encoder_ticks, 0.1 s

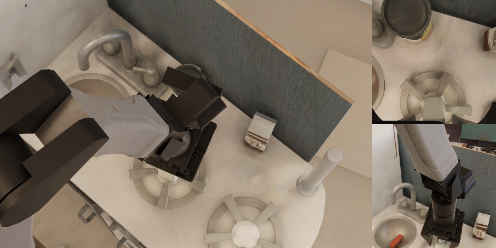R joints -11 108 46 -14 -7 -26, 283 -57 57, 25 7 -96, 26 -97 0, 56. Camera 96 -246 1054, 25 20 -95, 63 -78 0
1918,3280,2568,1892,1972,1757,56

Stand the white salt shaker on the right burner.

1918,3281,2569,1894,1972,1758,54
